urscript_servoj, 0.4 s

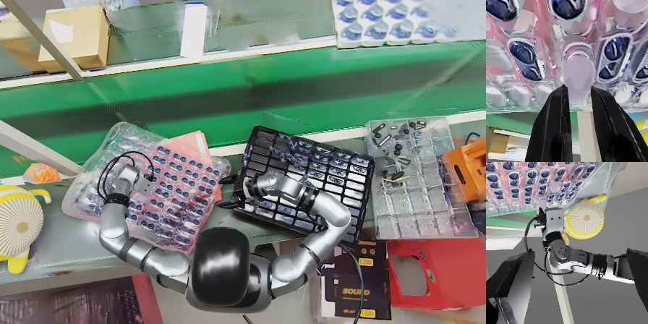R joints -80 -61 65 -18 -94 -29 -29, 227 42 231, -9 87 -48, -97 3 23, 69. L joints -73 81 -85 27 24 -13 -56, 296 391 95, 14 41 -90, -92 39 3, 17. Camera 42 -28 1139, 30 1 -95, 3 -100 0
servoj([-1.3963, -1.0565, 1.1290, -0.3205, -1.6412, -0.5148, -0.5118]) # right
rq_move(33) # right
servoj([-1.2764, 1.4106, -1.4878, 0.4780, 0.4157, -0.2224, -0.9766]) # left
rq_move(200) # left

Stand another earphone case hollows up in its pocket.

servoj([-1.3008, -0.8311, 1.2054, -0.1191, -1.6877, -0.4407, -0.4314]) # right
rq_move(31) # right
servoj([-1.3915, 1.6552, -1.3965, 0.0134, 0.2956, -0.5255, -0.9775]) # left
rq_move(223) # left
